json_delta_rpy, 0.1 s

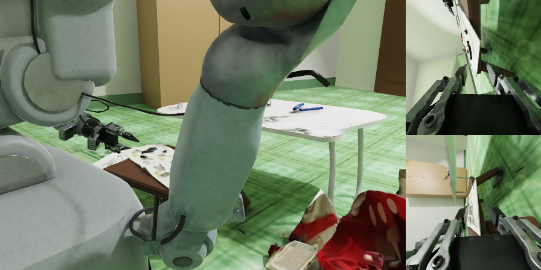R 212 -157 -95, 73 64 -22, -6 -26 -96, 46. L 289 205 -97, 34 -91 -23, 5 26 -96, 43. Camera -288 -665 232, 68 68 -28, 70 -71 -1

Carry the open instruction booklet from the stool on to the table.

{"right": {"position": {"x": 3.2, "y": 3.4, "z": -0.6}, "grip": 0.44}, "left": {"position": {"x": 1.1, "y": -4.6, "z": -0.5}, "grip": 0.43}}
